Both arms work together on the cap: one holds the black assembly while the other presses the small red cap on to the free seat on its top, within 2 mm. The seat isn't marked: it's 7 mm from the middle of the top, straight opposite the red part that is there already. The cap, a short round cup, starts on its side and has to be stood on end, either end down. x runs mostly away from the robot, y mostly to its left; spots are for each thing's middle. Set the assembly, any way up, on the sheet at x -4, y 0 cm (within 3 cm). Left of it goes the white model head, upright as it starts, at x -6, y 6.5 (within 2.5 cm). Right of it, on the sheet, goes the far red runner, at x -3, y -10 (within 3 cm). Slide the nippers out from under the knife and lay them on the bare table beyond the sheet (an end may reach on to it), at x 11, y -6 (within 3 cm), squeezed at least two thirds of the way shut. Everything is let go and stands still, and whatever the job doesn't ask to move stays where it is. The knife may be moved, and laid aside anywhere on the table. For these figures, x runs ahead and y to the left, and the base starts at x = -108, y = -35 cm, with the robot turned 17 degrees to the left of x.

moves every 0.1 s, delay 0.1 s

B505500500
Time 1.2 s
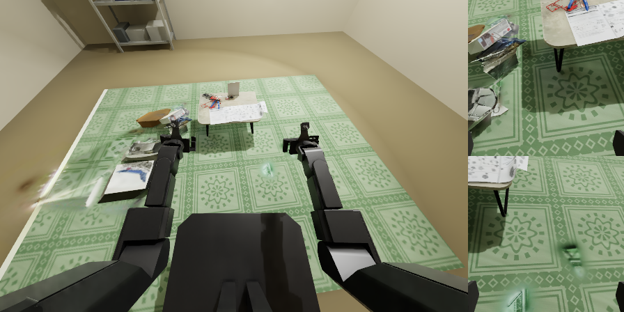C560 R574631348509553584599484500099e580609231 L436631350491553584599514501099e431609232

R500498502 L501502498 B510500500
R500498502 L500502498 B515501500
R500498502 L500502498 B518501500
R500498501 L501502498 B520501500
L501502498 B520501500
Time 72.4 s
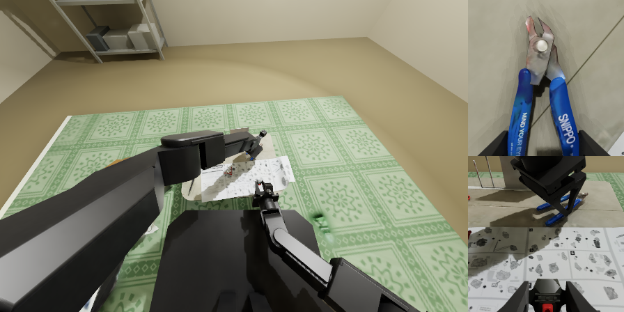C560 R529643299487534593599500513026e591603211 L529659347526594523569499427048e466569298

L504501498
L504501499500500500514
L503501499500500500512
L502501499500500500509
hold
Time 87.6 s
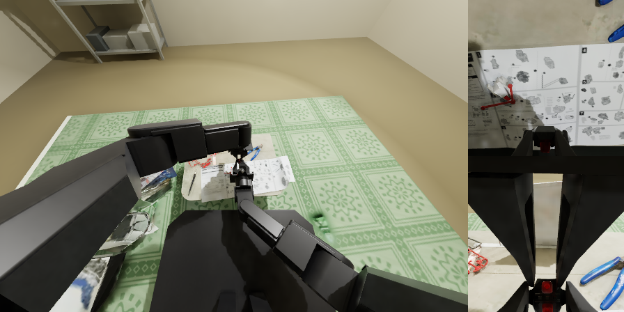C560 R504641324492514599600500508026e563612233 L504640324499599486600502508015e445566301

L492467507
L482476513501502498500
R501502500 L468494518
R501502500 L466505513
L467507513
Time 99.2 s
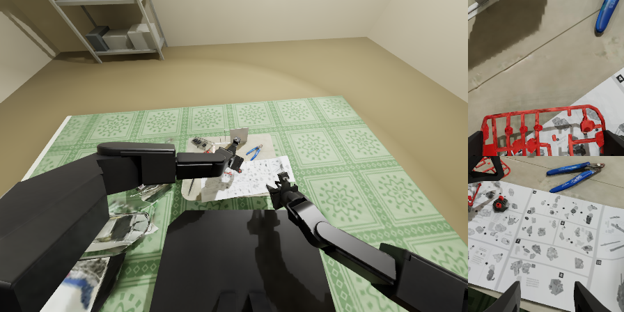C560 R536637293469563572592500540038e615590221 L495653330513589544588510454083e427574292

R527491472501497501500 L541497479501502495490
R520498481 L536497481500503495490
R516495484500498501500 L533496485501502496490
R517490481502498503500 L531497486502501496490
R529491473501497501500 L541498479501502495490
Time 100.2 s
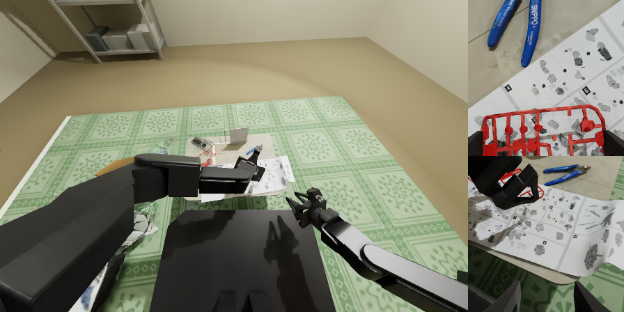C560 R551630279462558572588500547038e631571214 L521652317522585548588504452082e443583289

R498501500 L515505497
R499502499 L507511503
R500502499 L505514501
R500503498 L507512499500500499490
R500502499 L507508500
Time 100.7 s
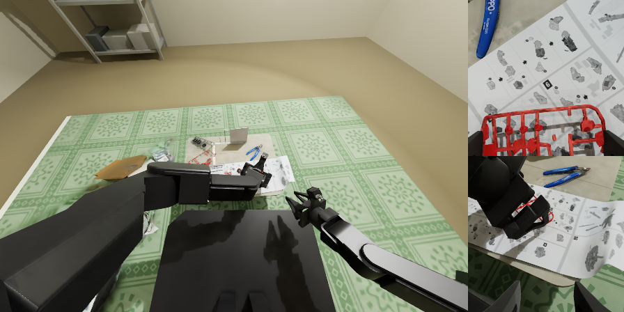C560 R551630280462557573589501546038e631572213 L527657313524584548588502452082e449588285

R500502499 L504507501
L505506500
L506506500
L507506500
L505504500
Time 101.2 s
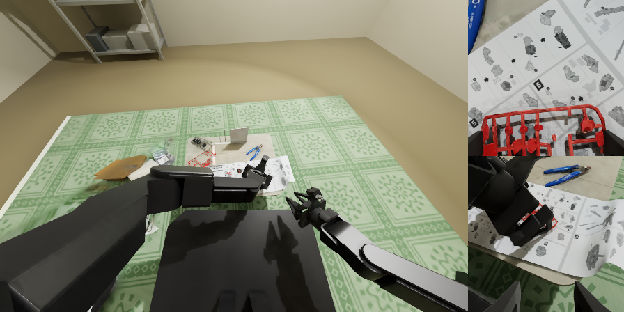C560 R551630280462557572589501546038e631572213 L528660313525584548588502452082e451589283

L504501501
L504500501
L504500502
L504500501
L503500500
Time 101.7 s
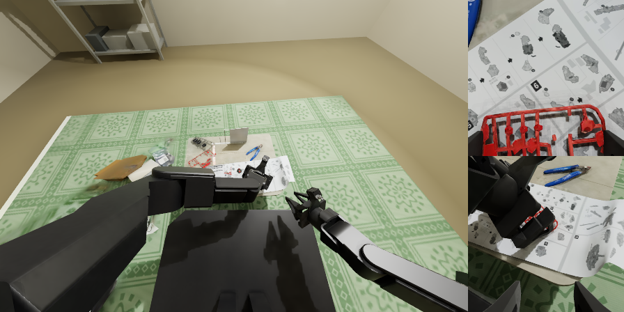C560 R551630280462557572589501546038e631572213 L529661313524584548588502452082e452590283

L502500500
hold
hold
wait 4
L500501500501500499506
hold
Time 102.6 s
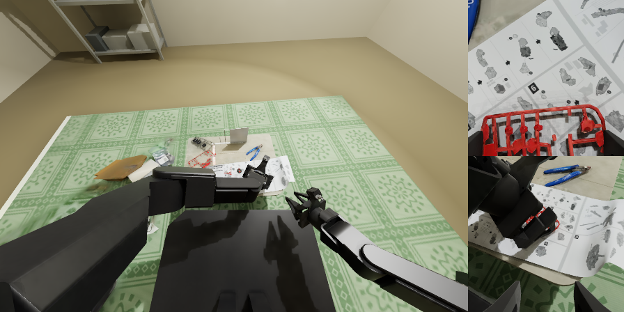C560 R551630280462557572589501546038e631572213 L530661313525584549588501453082e452590283

L499502499
hold
hold
L499501501500500500514
L499501500500500500512
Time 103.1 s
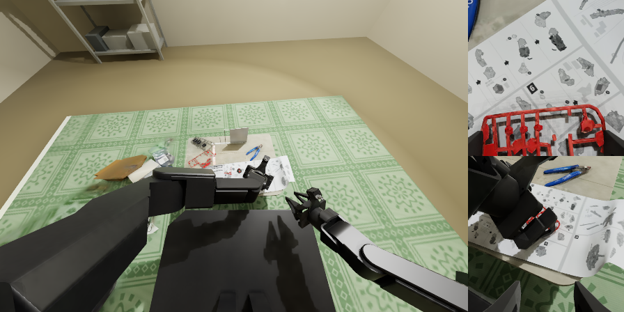C560 R551630280462557572589501546038e631572213 L530661313525584549588501453084e452590283

L499501501500500500507
hold
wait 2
L499481500
L498462500
L489454499501502498500
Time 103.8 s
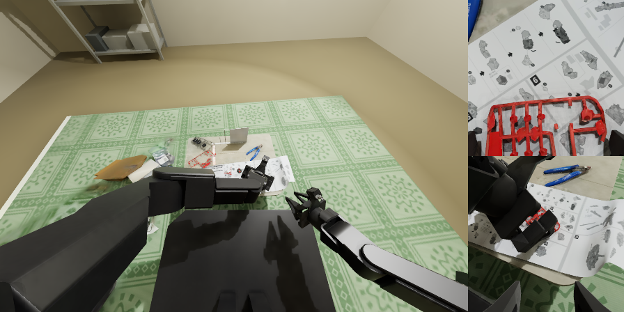C560 R551630280462557572589501546038e631572213 L529659311523585547589501455093e450589283

L473459502501503499500
L461475497
L462480496500502501500
L474483495
L476481497500502499500
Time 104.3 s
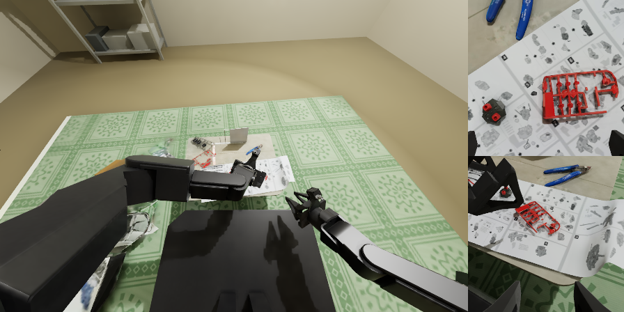C560 R551630280462557572589501546038e631572213 L515645310523586545589500453093e436582288

L473482498499501500500
L471484499
L482489501
L487491498499501500500
L488491498
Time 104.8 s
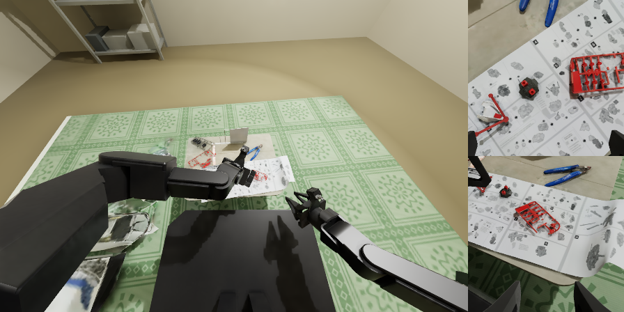C560 R551630280462557572589501546038e631572213 L505639308524587543588499453093e425577288

L484490501
L485492500
L490493500
L492493500500501501500
L491494501
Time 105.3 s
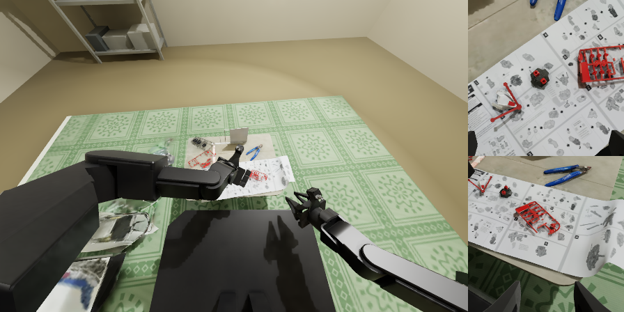C560 R551630280462557572589501546038e631572213 L500636307524587542588499453093e420575287

L491494501
L490495500
L492496500
L495497501
L497498502
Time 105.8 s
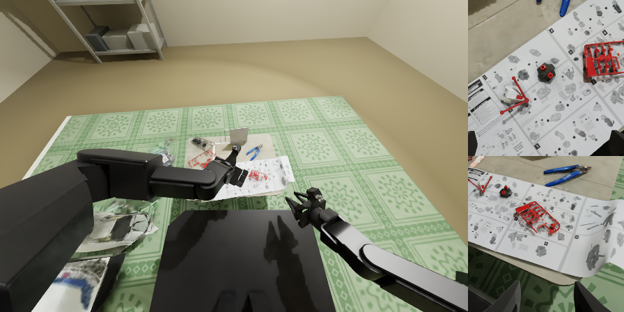C560 R551630280462557572589501546038e631572213 L497635307523588542588499453093e417573287

L498498502
L497498502
L498498501
hold
hold
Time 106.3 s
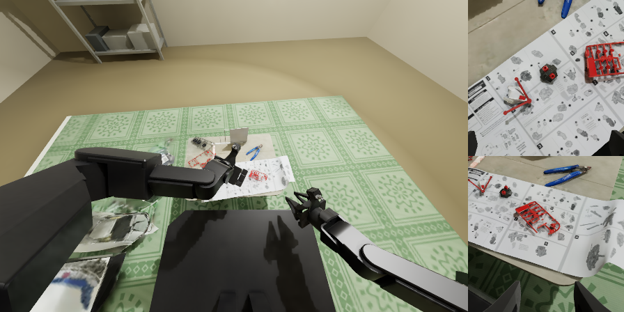C560 R551630280462557572589501546038e631572213 L496634307523587542588500452093e417573287

hold
hold
hold
hold
hold
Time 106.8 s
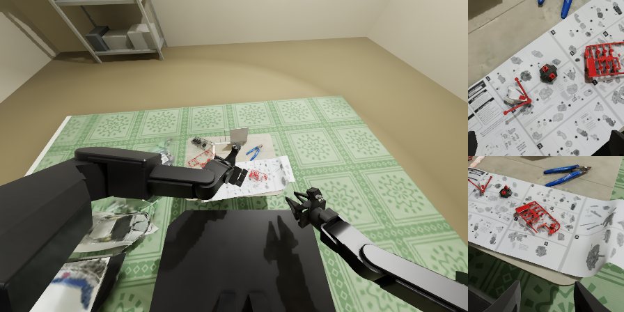C560 R551630280462557572589501546038e631572213 L496634307523587542588500452093e417573287

hold
hold
hold
hold
hold
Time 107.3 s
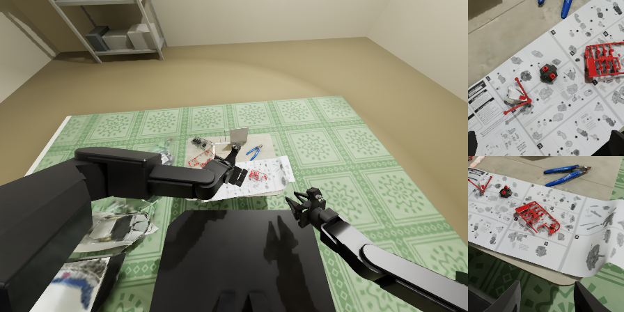C560 R551630280462557572589501546038e631572213 L496634307523587543588500452093e417573288

hold
hold
hold
hold
hold
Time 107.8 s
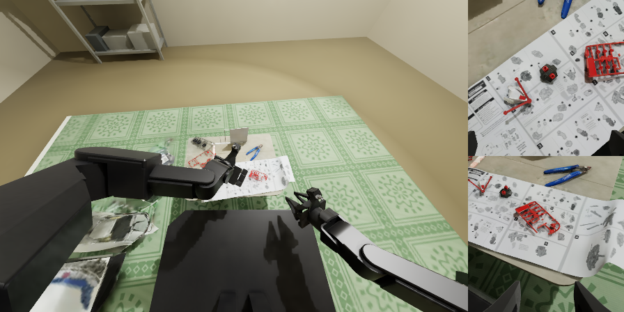C560 R551630280462557572589501546038e631572213 L496634307523587542588500452093e417573288

done
